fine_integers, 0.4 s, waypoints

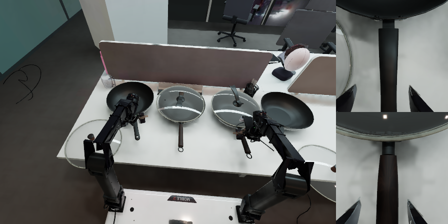R 367 -347 99, 33 0 -95, -1 -100 0, 55. L 388 289 134, 31 10 -95, 31 -95 0, 62. Camera -113 72 874, 63 2 -78, 7 -100 2
36659,-34680,9945,30979,-154,5180,5477,38790,28853,13436,-30109,-4772,-4980,6187

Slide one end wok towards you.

35810,-34575,13491,30982,-154,5168,6104,40112,28727,9107,-29968,-5016,-5020,4614
